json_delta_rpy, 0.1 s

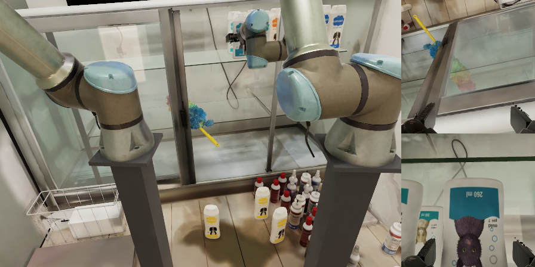R 665 -24 861, 92 18 -34, -19 98 0, 88. L 374 364 1096, 46 0 -89, 1 100 1, 88. Camera -566 2 1048, 86 14 -48, 12 -99 -6

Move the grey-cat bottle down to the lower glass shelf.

{"right": {"position": {"x": 1.0, "y": 0.3, "z": -0.3}, "grip": 0.70}}
